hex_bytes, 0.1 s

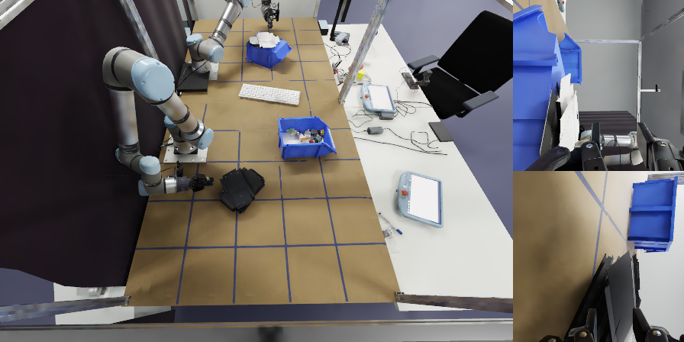R -247 941 474, 90 34 27, 30 -94 16, 36. L 108 807 1774, 16 -8 -98, 4 -100 8, 35. Camera 1018, -1 87 49, 100 1 0

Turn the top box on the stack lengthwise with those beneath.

80280384A80080080097B800800800800800800982
